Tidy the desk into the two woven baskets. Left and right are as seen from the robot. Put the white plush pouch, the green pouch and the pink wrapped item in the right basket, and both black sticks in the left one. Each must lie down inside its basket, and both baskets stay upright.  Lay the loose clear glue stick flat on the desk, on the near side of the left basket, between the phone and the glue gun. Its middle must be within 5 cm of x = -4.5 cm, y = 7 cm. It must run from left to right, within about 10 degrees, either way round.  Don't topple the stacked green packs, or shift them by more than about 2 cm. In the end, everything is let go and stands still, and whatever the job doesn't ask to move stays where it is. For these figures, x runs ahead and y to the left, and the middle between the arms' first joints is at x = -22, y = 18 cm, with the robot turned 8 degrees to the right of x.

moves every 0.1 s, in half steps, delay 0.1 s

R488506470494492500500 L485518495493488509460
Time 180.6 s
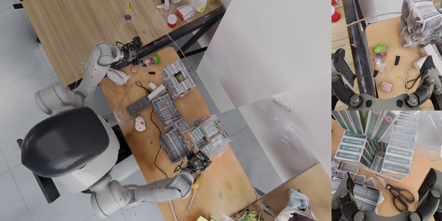C583 R553783223555554563575501434121e448781163 L467784367580557520526497404121e374779296

R477514442486484501500 L470534488488478518460
R466526402475478501500 L455554477481466529461
R457528384471472503500 L440568474475456535480e491502471
R455532367467470504500e484432375 L438572466474454538491e492500480
R455534363465468503500e483416374 L434576468475454540500
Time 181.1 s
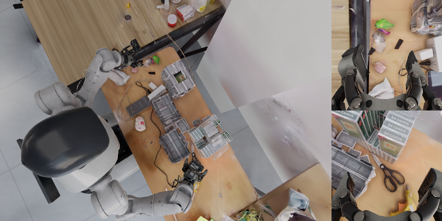C583 R544787206542565564587493451121e445774149 L456796364556577530556492417070e373778294

R452538360463468504500 L440572468474456538500
R451536364465468505500 L439572470476458537500e344396743
R452536366467468504500e486324370 L427572479480466542500e381374733
R446538362464468506500 L424574480482468541500e434380683
R435544356458462508500e514270415 L445546496492482529500e472420605
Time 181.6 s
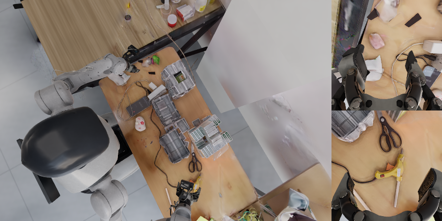C583 R534794175526580554596483479121e441747122 L444811356524594525583494444069e356768319

R428546350457458510500e520302452 L480512508503498512500
R426548344457454510500e519344478
R426546342458456512500e496406491
R429544352464462506500e480460497
R458524413480482504500 Le497486514
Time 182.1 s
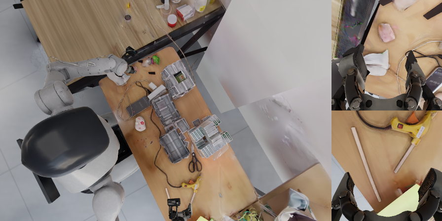C583 R521803142509594532597484518121e442714112 L440814356514596525585501448069e353759331

R486506471494498502500 Le497486514
hold
hold
hold
hold
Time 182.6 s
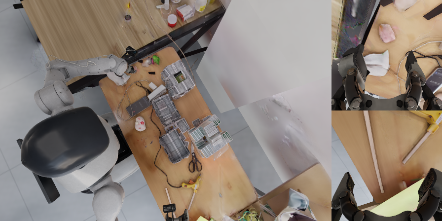C583 R517805135507596527596486523121e440712111 L440814356514596525585501448069e353758332

hold
hold
hold
hold
L503526503507494495500
L506552509512488491500
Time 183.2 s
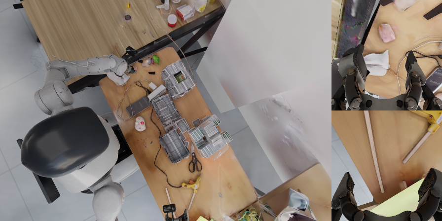C583 R517805135507596527596487523121e440712111 L440815357515595527586501448069e353758331

L501580502510486494500
L503586507510486494500
L501570504504492499500e516548431
L499548503e519538443
L501528502
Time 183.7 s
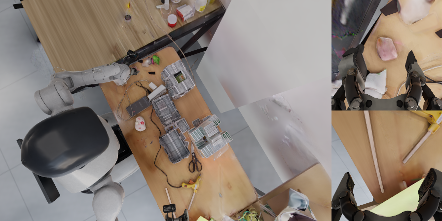C583 R517805135507596527596487523121e440712111 L442831360517592537590501456069e355767319

L500520500
L499510498
L499504498e500508485
Le500506485
L499502496
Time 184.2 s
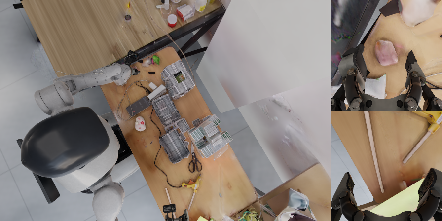C583 R517805135507596527596487523121e440712111 L442834361517592537590501457069e357770315

L497502497
L497502497
L497502497
hold
hold
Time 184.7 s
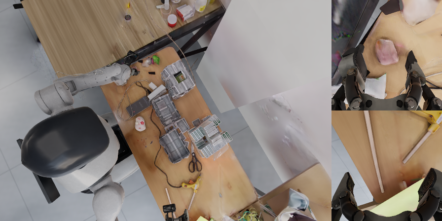C583 R517805135507596527596487523121e440712111 L442834361516592536590501457069e357771314

hold
L500504500
L500508500
L500510500
L500510500e508514471
L500510500e508516467
L499512498
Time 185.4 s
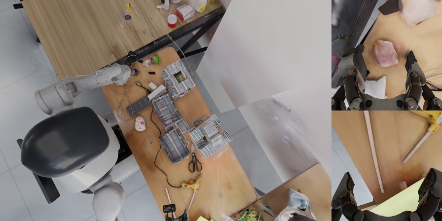C583 R517805135507596527596487523121e440712111 L442835361517592537590501456069e358772311

L500500500
L500500500500500500500
L500500500
hold
hold
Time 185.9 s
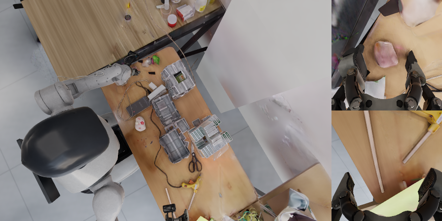C583 R517805135507596527596487523121e440712111 L443835361517591537590501457069e359773310

hold
L500500500500500500460
L500500500500500500460
L500502500500500500460
L499502498498500501461
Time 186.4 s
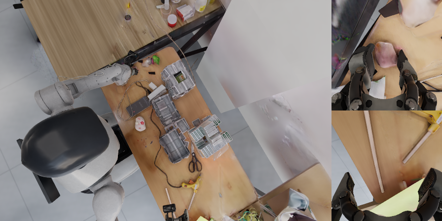C583 R517805135507596527596487523121e440712111 L443835361517591537590500457038e358773310

L499502498498500501464
L499502498500500500464
L499502498500500500464
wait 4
L505472490500506500490
L511442479502512499490
L536424445508538493490
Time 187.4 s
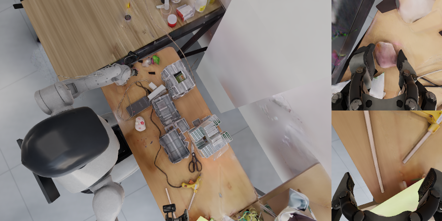C583 R517805135507596527596487523121e440712111 L443832359518592535589500455037e357772311

L554428408509562490490
L559442382510572492490e475488508
L563448381512572491490e488490513
L563450376509572490490
L564450378509574490490
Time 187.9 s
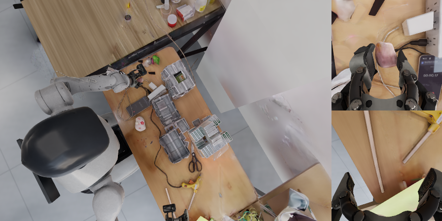C583 R517805135507596527596487523121e440712111 L457817333542587525550500414037e353769314

L569450381510574487490
L570454378510576487490
L570460376510576487490
L570464378510574487490
L570472378510574487490
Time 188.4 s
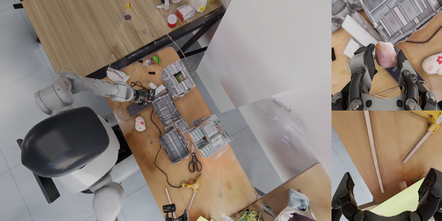C583 R517805135507596527596487523121e440712111 L473808301557582495483506402037e363769321

L572476377510576487490
L572484377510576487490
L572488377510576487490
L570496376508574488490
L572502377508574488490
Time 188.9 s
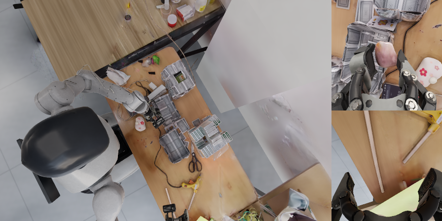C583 R517805135507596527596487523121e440712111 L489805268549579462424518438036e389769322

L572508377511574489490
L573510379513574489490
L571512380511574489490
L570516382511574489490e666378446
L558548411512558491490
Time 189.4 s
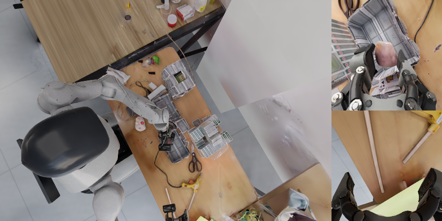C583 R517805135507596527596487523121e440712111 L505809234522578441404528501036e422759310

L550580435513550490490e610394386
L530598467511530496490e566434393
L519602499511516496490e532470401
L510574515509504496490
L501546508
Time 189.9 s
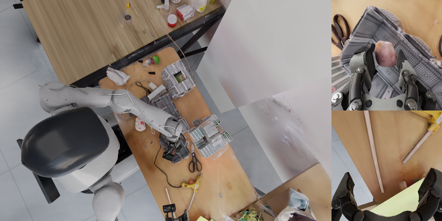C583 R517805135507596527596487523121e440712111 L513827223509580441410532528036e441743290

L499520496
L499506498
hold
hold
hold
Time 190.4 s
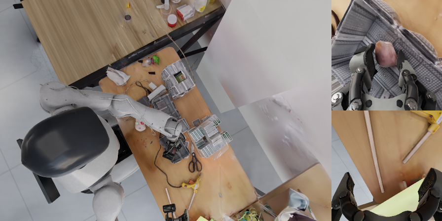C583 R517805135507596527596487523121e440712111 L513831223510581442409531529036e441744285

L499498498500500500518
L499498498500500500518
L500498500500500500516
hold
hold
hold
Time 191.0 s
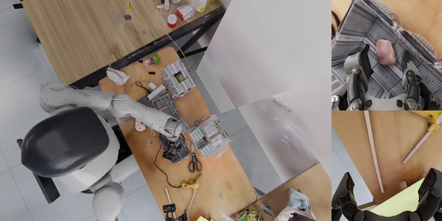C583 R517805135507596527596487523121e440712111 L513831223510581442410532529053e441744286

hold
L500464500
L500430500
L481394516503494501500
L456380535506488504500
L418402560507482506500e447514639
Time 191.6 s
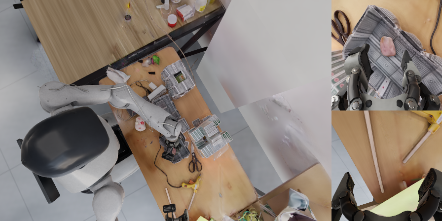C583 R517805135507596527596487523121e440712111 L510818226510583445408528526053e439744301

L388438582513476510500e431512636
L366474597517472515500e422506629
L358492598517470517500e417498616
L367510593517472515500
L375520587515474516500
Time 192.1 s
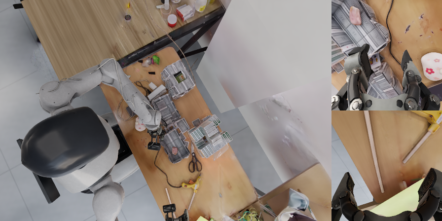C583 R517805135507596527596487523121e440712111 L483807248513590459401516504053e423745331

L377530587515474516500
L383534584514474514500
L404530563511480513500
L428522547508486510500
L463510521504492505500
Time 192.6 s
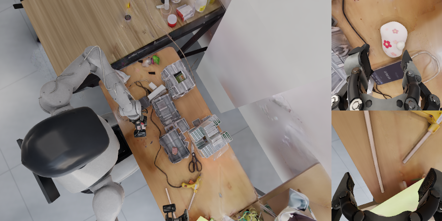C583 R517805135507596527596487523121e440712111 L457813268510596473402506484053e403744345

L486506508
L497502497
hold
hold
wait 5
L501520497500500500540
